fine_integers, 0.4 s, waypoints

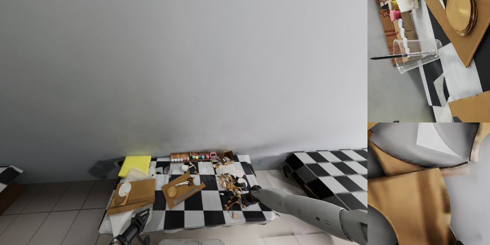R 369 -407 12, 0 2 -100, 17 -98 -2, 32. L 282 275 160, 77 -47 -43, -35 24 -90, 31. Base. Camera 156 60 973, 77 0 -64, 0 -100 0
36900,-40658,1236,-31108,-2727,-50,3180,28231,27536,16010,-10956,19990,-12453,3094,0,0,0

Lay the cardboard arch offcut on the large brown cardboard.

36054,-41361,5099,-31398,-2840,45,2545,29222,15893,16781,-8644,21910,-13896,3204,0,0,0
